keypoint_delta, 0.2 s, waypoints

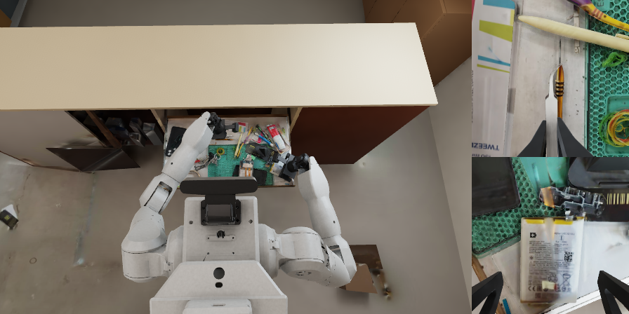R 240 1359 402, -33 93 14, 41 0 91, 84. L -65 1364 588, 27 96 3, -1 4 -100, 9. Camera 1404, 0 95 32, 100 0 0

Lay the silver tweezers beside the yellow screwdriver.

R500500500498500496502500504 L504509512502498509502499491
